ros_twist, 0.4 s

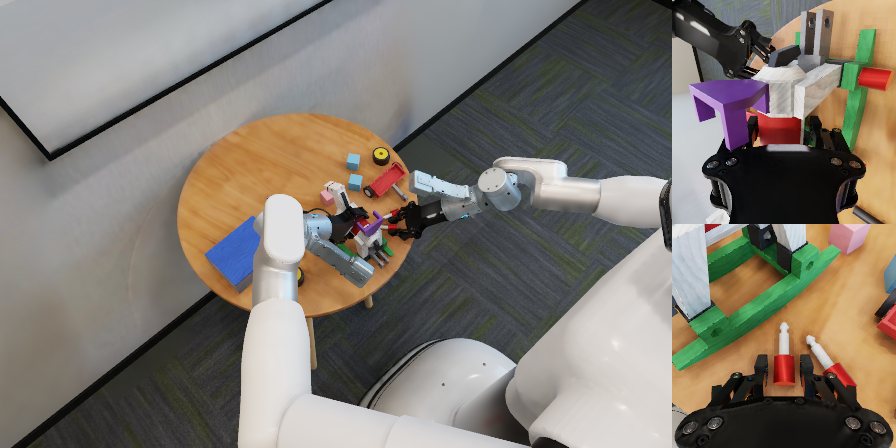R 446 -91 16, 53 56 -64, 72 -69 -1, 25. L 478 11 89, 0 -71 -71, 0 71 -71, 51. Camera 134 358 932, 38 -33 -86, -64 -77 0

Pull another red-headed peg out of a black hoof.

right_twist: {linear: {x: -0.033, y: -0.025, z: 0.119}, angular: {x: -0.12, y: -0.23, z: 0.37}}
right_gripper: {position: 0.058}
left_twist: {linear: {x: 0.001, y: 0.107, z: 0.102}, angular: {x: -0.05, y: 0.07, z: 0.14}}
left_gripper: {position: 0.029}
